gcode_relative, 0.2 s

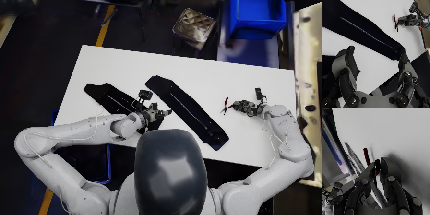R 493 -430 18, 52 63 -58, -40 -42 -81, 9. L 405 -8 192, 48 -71 -52, -41 -70 58, 79. Camera 74 6 1144, 34 0 -94, -2 -100 -1

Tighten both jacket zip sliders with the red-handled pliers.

T1 G91 G1 X-0.2 Y0.1 Z-2.9 A0.0 B0.0 C0.0 S0.0
T2 G91 G1 X0.0 Y0.0 Z0.0 A0.0 B0.0 C0.0 S80.2
